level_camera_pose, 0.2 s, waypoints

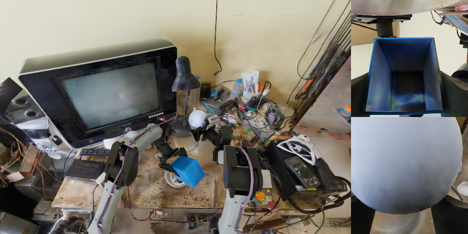R 107 684 583, -60 1 80, 80 1 60, 69. L 26 705 354, 59 59 -55, 71 -5 70, 73. Camera 828, -1 72 69, 100 1 0
R527671396440501580580501560069 L506676338559559445571495570073

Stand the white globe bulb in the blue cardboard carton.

R527671396440501580580501560029 L506680338561554442570499572069
